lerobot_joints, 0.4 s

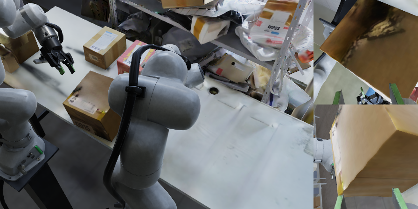R joints -17 4 33 -138 56 106 -75, 332 -2 195, -46 72 -52, 62 -16 -77, 63. L joints 30 11 0 -131 -34 84 -62, 333 320 189, -34 -84 -42, 80 -4 -59, 62. Camera -303 -552 1260, 51 32 -79, 54 -84 0
{"right_j1.pos": -16.6, "right_j2.pos": 4.2, "right_j3.pos": 32.7, "right_j4.pos": -138.2, "right_j5.pos": 56.3, "right_j6.pos": 106.5, "right_j7.pos": -75.2, "right_grip.pos": 72, "left_j1.pos": 29.7, "left_j2.pos": 10.7, "left_j3.pos": 0.4, "left_j4.pos": -131.4, "left_j5.pos": -33.7, "left_j6.pos": 83.6, "left_j7.pos": -61.6, "left_grip.pos": 71}

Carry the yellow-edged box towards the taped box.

{"right_j1.pos": -14.3, "right_j2.pos": -5.5, "right_j3.pos": 35.0, "right_j4.pos": -144.0, "right_j5.pos": 56.4, "right_j6.pos": 115.2, "right_j7.pos": -82.6, "right_grip.pos": 71, "left_j1.pos": 32.0, "left_j2.pos": 2.7, "left_j3.pos": 2.2, "left_j4.pos": -139.5, "left_j5.pos": -35.9, "left_j6.pos": 89.7, "left_j7.pos": -48.9, "left_grip.pos": 71}
